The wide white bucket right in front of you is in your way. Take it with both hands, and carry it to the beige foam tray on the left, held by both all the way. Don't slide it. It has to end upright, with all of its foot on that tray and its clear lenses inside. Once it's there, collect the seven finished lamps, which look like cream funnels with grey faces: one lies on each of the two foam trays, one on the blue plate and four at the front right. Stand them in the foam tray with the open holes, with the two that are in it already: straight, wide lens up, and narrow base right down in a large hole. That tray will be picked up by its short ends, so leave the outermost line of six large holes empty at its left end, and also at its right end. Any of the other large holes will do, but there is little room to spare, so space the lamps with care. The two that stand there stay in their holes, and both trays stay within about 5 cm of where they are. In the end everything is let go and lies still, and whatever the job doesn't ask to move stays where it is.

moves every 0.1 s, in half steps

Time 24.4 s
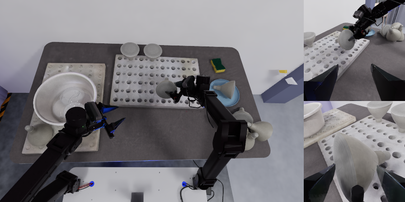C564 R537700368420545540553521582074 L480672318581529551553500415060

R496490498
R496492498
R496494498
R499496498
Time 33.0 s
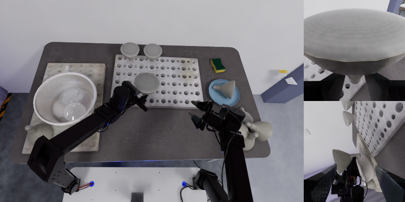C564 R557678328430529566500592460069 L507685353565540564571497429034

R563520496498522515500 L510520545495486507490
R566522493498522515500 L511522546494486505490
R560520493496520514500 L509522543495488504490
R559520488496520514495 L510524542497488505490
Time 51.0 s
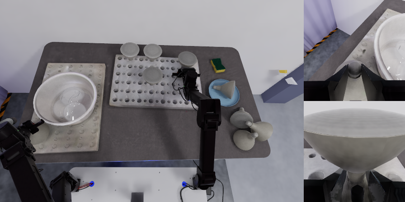C564 R571722422501526596600500499033 L374689309454564561579499561024

L499474498
L497476500
L497478500
L497478500
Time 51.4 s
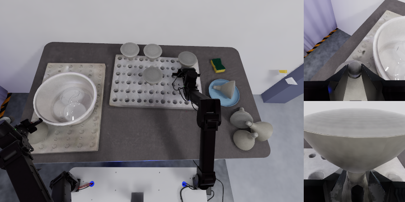C564 R571722422501526596600500499033 L374685309454565561579499561024

L497478500
L496478501
L496482501
L497488500
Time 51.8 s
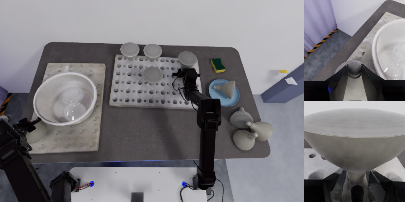C564 R571722422501526596600500499033 L374683309454565561579499561024

L497492500
L497492500
L497492500
L497492500
L497492500
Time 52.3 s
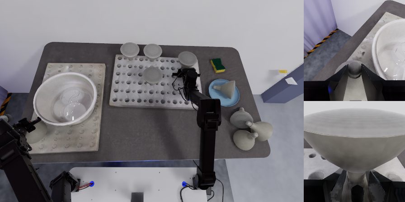C564 R571722422501526596600500499033 L374683309454565561579499561024

L497494500
hold
hold
hold
R500498500502500499521 L504488489
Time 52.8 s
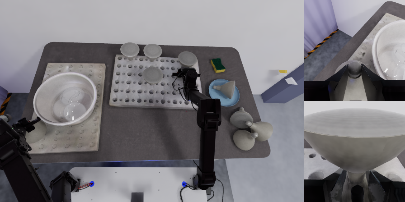C564 R571721422501526597600500499034 L373682308453564561579499561024

R502500499500500500521 L507476478
R502500499500500500517 L514460464
R499506498 L518454457
R496508498 L523454456499504496490
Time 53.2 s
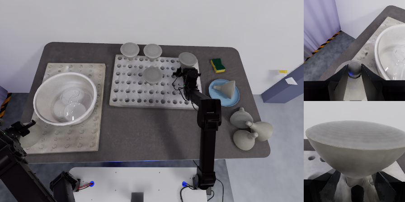C564 R571720422501525597600500499053 L374673301451563560577500563024

R495506488 L531456460502504490490
R496504477 L542456463504506486490
R496500474 L546454465505506485490
R496490456 L556468485510508478490
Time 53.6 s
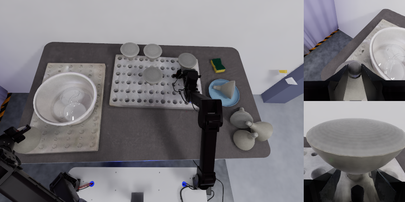C564 R571720418501526597600500499053 L381662294455564563578493563024

R497486436 L566482506515508471490
R497484445 L557492514513508473490
R491482447498498507500 L553496520514506474490
R481484439495496512500 L553502528516504473490
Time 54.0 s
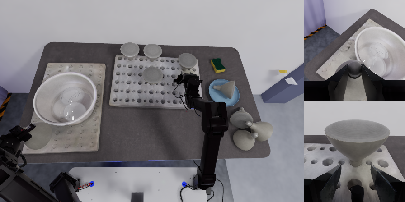C564 R570717406500527596600501500053 L390660296467564570578476558024

R477484440496496517500 L552502529516504473490
R467482444494492524500 L552502532517504471490
R460482442492490531500 L556502536519504470490
R465486454491492526500 L546502529516502473490
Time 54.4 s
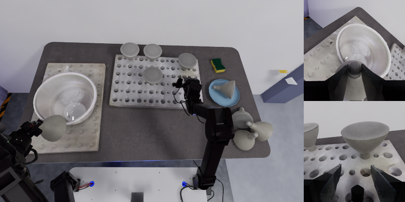C564 R565711395492528596599515504053 L400661302480561577573457553024

R465490451490492528500 L543502528516500473490
R461492441488492532500 L550502533517502471490
R465492451490492528500 L542500530516502476490
R465490451490492528500 L542498530516500476490
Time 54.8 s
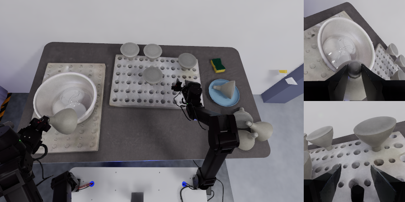C564 R558708386483530594594532507053 L409661307491556583566441547024

R463490442488490529500 L549498534519500473490
R465490451491492526500 L542498530516500476490
R465488451490492528500 L539496529516500476490
R463488442490490530500 L547498533519500473490
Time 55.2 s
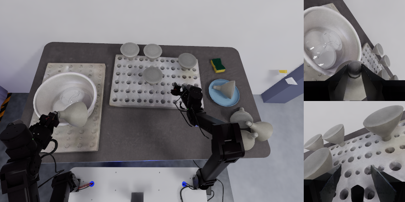C564 R552704376473531591587548510053 L418661312501548588556427539024

R465488451491492526500 L541498528517500477490
R465488451490492528505 L542494530517500477490
R463484442490492530505 L547494533520500474490
R466486450491492526500 L543496528516500476490
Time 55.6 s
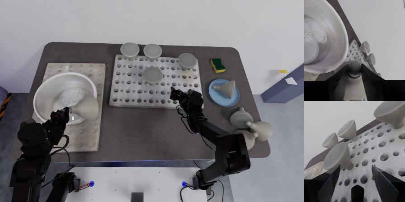C564 R545700366463528589576563511057 L428662318509539592545416531024

R466488450488492526500 L546494529517500474490
R464484444488490529500 L557496532520500472490
R466486450490490525500 L551500527517500477490
R469490453490492525500 L551498527517498477490
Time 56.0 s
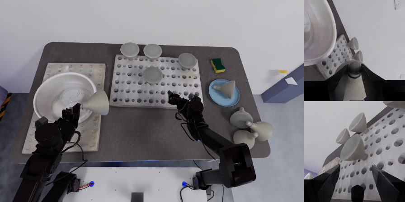C564 R539696357454526585564576512057 L438663323516528595532408522024

R469490450490494525500 L559500528517498477490
R466486450491492526500 L568504529517500474490
R466482450491492526500 L566504524516500476490
R466480450491492526500 L567506521516498478490
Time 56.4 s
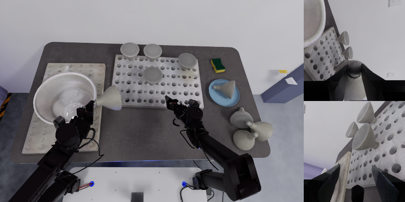C564 R533693347447521582550586510057 L452665327520517596519403513024

R468482451491492526500 L568508520514498480490
R479492467493494519500 L540502513511498485490
R479490467495494518500 L542502508509498489490
R473484457493494522500 L556510507509498489490
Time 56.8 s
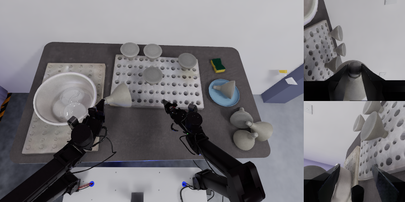C564 R528690339441517579538592509057 L462667330521510597511401508024

R469478450493494525500 L570522507506502489490
R481488469493496517500 L542512506506500492490
R483490472493498517500 L541508504506498492490
R477488462492496521500 L556514504506498492490
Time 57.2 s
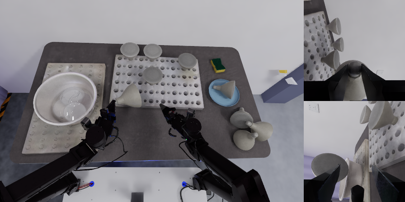C564 R523686332436512576526596507057 L473671331522506597507400505024

R472480453493494525500 L572522503506500492490
R484488469495498518500 L544510501505500493490
R486490475495498515500 L535504501505498493490
R486490472495498515500 L540506503505498493490
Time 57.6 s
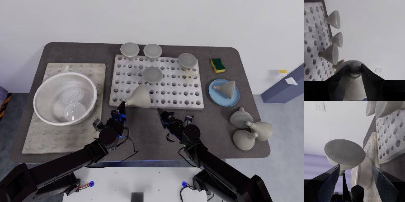C564 R518683325432505573513599505057 L483674332522504597504400503024

R485490471495496515500 L545514500503500495490
R487490476495498512500 L535512501
R490494482495500510500 L527506500503500495490
R494498487497500508500 L521506500
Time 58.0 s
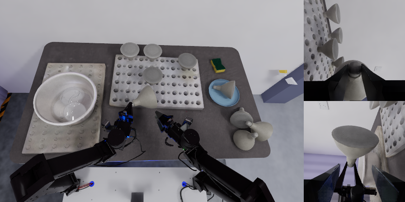C564 R516681320430501572505600503057 L489677332522502597502400501024

R496500490497500505500 L518506500
R496496490497500505500 L517506498
R494498490497500505500 L517508498502500499490
R494502490497500505500 L517508498
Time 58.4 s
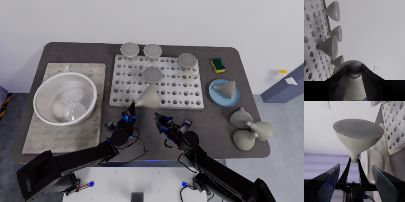C564 R514680318430499571501600502057 L492678332522501597500400501024

R495500491 L516508500
R498500494498500504500 L513506499
L507504499
L503504497
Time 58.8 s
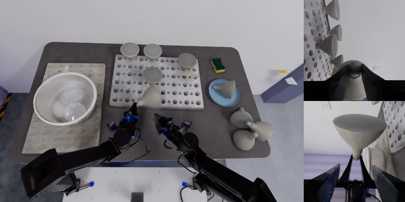C564 R514679318430498571499600502057 L494678333522500598500400500024

L503504497
L503504497
L503504497
L502504499
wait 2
R489502512
R477502525
R460494543501500504500
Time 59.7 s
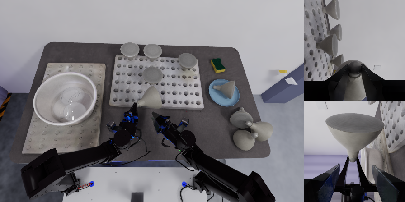C564 R511682321430501571500600499057 L494678332522500597500400500024

R453488552501502507500
R465488539501502507500
R465490539502502506491
R456492550502502506491
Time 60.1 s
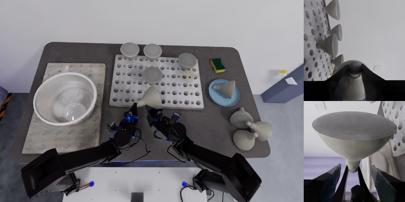C564 R502682329430500572498600498052 L494678332522500597500400500024

R469494535501500504495
R480492523
R480492523
R486494515
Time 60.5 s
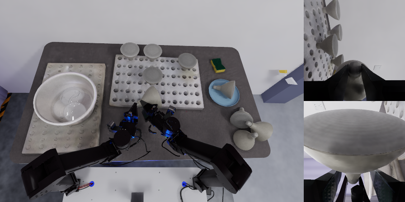C564 R498682334431499572497600498049 L494678332522500597500400500024

R494494505
R497496503501500502460
R498496501501500502460
R500500503500500500465
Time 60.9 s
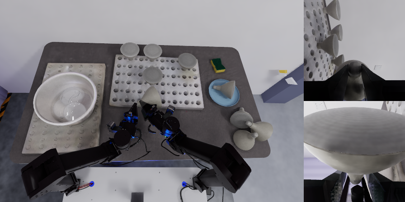C564 R497681334430498572496600499033 L494679332522501597501400501024

R501500504500502500467
R501500504500502500467
R501500504500502500467
L500498500500500497530
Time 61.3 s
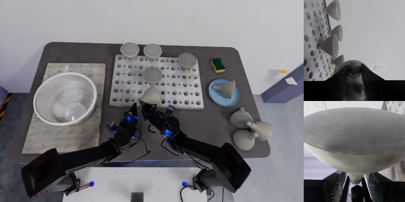C564 R497681335430498572496600499033 L494679332522501598501400500026

L500498500500500497530
L500500500500500500523
R496492495 L500510500497500503505
R496492495 L500510500
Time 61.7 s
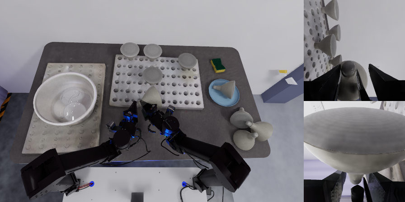C564 R498682335432499573497600498033 L494677332522499598498400500052

R496492495 L500510500
R497494497 L500506500
R497496497 L498504491
R499496498 L494502484
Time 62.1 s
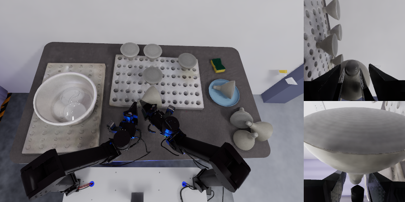C564 R498681335431498573496600499033 L494678331523500597499400501052

L492500475501502502500
L488500474
R508504506500500494490 L484500466501506502500
R515508514502500487490 L480498462500508500500
